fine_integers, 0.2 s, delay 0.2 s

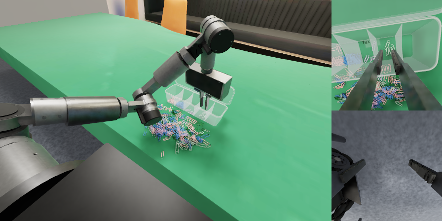R 180 -378 -498, 10 -5 -99, 5 -100 6, 92. L 604 166 56, 19 -4 -98, -22 -98 0, 18. Base. Head 35 42. Camera 130 32 447, 61 43 -67, 57 -82 0
17957,-37846,-49763,30817,779,1462,9200,60372,16631,5592,30853,-3368,3096,1781,0,0,0,6118,7317

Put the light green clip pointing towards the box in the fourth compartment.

17957,-37838,-49775,30818,778,1463,9200,60428,16641,7790,30854,-3357,3134,1804,0,0,-6,6095,7312
